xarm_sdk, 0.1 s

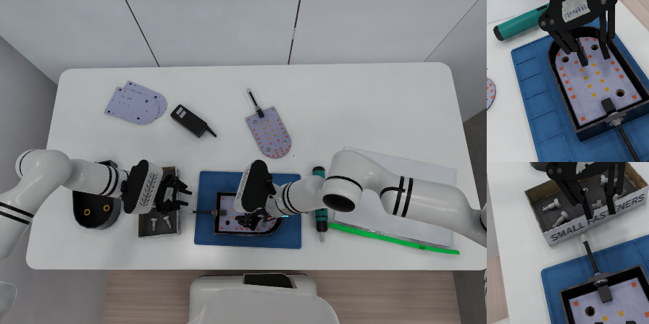R 255 28 93, -4 50 -86, 95 -24 -18, 22. L 291 170 92, 2 -54 -84, -94 29 -20, 21. Camera 157 -2 852, 28 4 -96, 2 -100 -3
right.set_servo_cartesian([254.7, 27.7, 93.4, -168.3, -28.0, 70.3])
right.set_gripper_position(298)
left.set_servo_cartesian([290.8, 170.4, 91.7, -166.4, -29.7, -114.0])
left.set_gripper_position(289)

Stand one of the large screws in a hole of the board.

right.set_servo_cartesian([251.2, 1.1, 104.4, -162.7, -24.6, 60.3])
right.set_gripper_position(296)
left.set_servo_cartesian([305.6, 191.4, 94.6, -163.6, -23.3, -122.9])
left.set_gripper_position(280)
